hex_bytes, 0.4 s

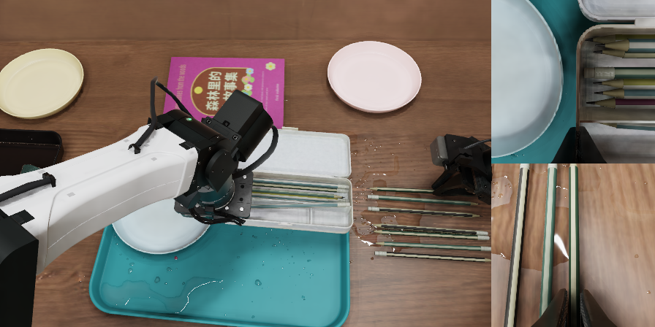R 306 715 375, -58 81 4, 8 1 100, 10. L -64 638 313, 0 97 23, 100 2 -9, 2. Camera 729, -3 85 52, 100 4 0

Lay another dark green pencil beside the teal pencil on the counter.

7FC7FB7FE8027F27F7D5F800800800800800800FFF
